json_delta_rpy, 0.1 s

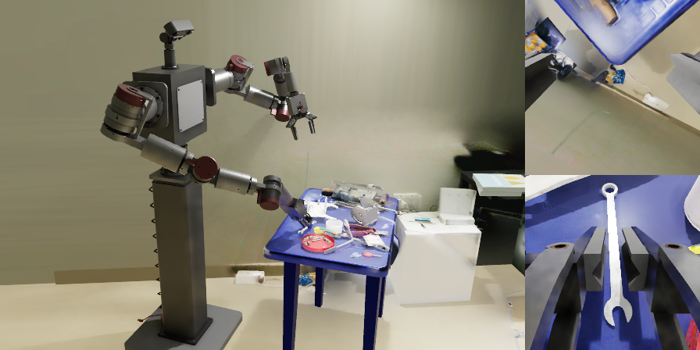R 493 62 19, 21 65 -73, 95 -30 0, 13. L 369 462 265, 28 0 -96, -64 -75 -19, 82. Camera 940 -1676 883, -32 88 -34, 94 34 0

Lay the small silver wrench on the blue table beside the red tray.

{"right": {"position": {"x": -0.3, "y": 0.7, "z": 0.7}, "rotation": {"roll": 0.0, "pitch": -0.1, "yaw": -0.3}, "grip": 0.00}}
